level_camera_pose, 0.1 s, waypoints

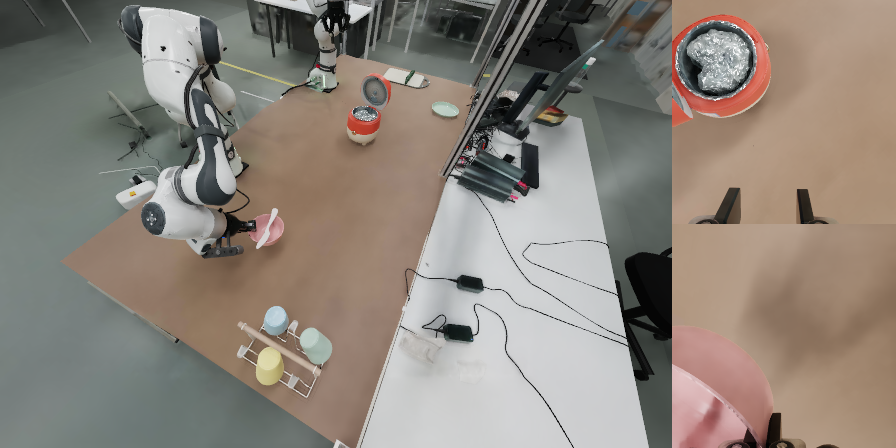R -255 718 480, 31 82 47, -94 34 3, 8. L 28 428 1379, 10 97 -24, -92 -1 -39, 37. Camera 871, 5 81 58, 100 -6 0
R436679370531582547406534503008 L507607595510597476408499461037

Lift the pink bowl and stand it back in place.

R436697358527582551406533498000 L507607594510597476408500461036
